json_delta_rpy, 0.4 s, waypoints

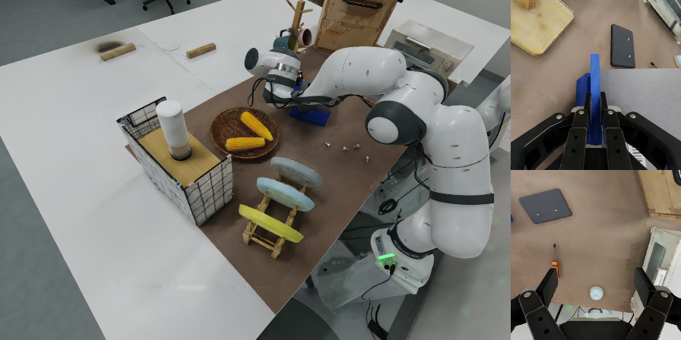R 581 -323 368, 7 5 -100, 10 -99 -5, 88. L 708 155 107, -9 -79 -60, -78 -32 54, 13. Camera 254 958 743, 34 -44 -83, -72 -69 8

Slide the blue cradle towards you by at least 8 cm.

{"left": {"position": {"x": -10.6, "y": -3.3, "z": 11.9}, "rotation": {"roll": 1.0, "pitch": -0.2, "yaw": 0.8}, "grip": 0.00}}
